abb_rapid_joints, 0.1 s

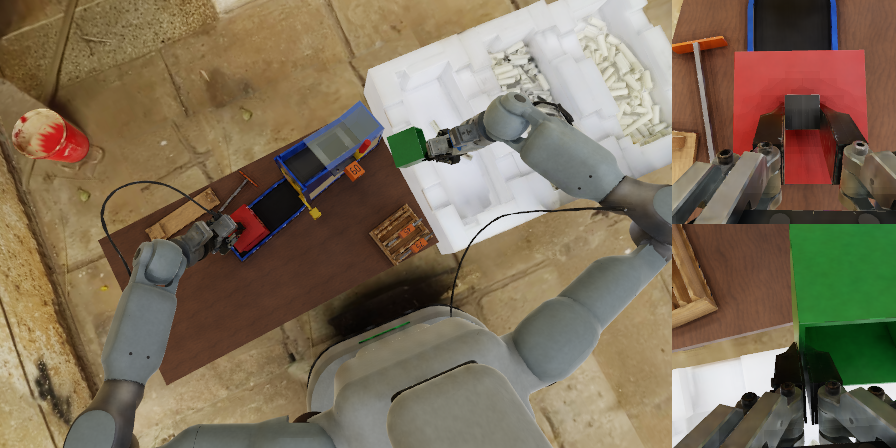R joints 2 19 -51 94 24 -16 -61, 444 -280 318, 9 42 -91, 99 -8 6, 3. L joints -30 -22 88 -93 -47 18 43, 464 254 308, 15 -48 -87, -95 -31 0, 20. Camera 275 58 1493, 8 -4 -100, -38 -92 0
T_ROB_R: MoveAbsJ [2.1,18.7,-51.3,93.9,23.7,-16.1,-60.8], vmax, fine, tool0;
T_ROB_R: g_MoveTo 3.0;
T_ROB_L: MoveAbsJ [-29.6,-21.6,88.1,-93.4,-46.8,18.1,43.3], vmax, fine, tool0;
T_ROB_L: g_MoveTo 20.0;

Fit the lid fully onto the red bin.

T_ROB_R: MoveAbsJ [2.2,17.4,-52.4,102.3,17.4,-15.7,-58.4], vmax, fine, tool0;
T_ROB_R: g_MoveTo 0.0;
T_ROB_L: g_MoveTo 0.0;
